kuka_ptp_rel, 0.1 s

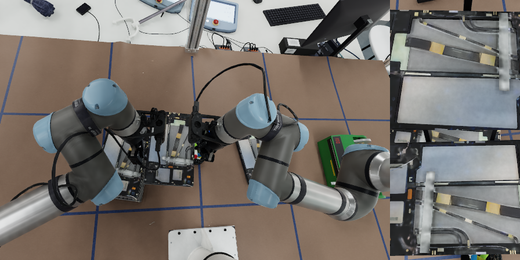R joints 28 -39 106 -100 112 -9, 371 44 255, 3 25 -97, 99 -10 0, 0. L joints -43 -110 -122 -90 -126 29, 386 216 242, -3 -24 -97, -100 9 1, 88. Camera 149 195 980, 36 -18 -92, -7 -98 17

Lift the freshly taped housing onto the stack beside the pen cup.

R: PTP_REL {A1 -0.41, A2 0.66, A3 -0.70, A4 0.00, A5 -0.55, A6 0.35}
L: PTP_REL {A1 -0.23, A2 0.78, A3 -0.11, A4 -0.55, A5 -0.20, A6 0.22}
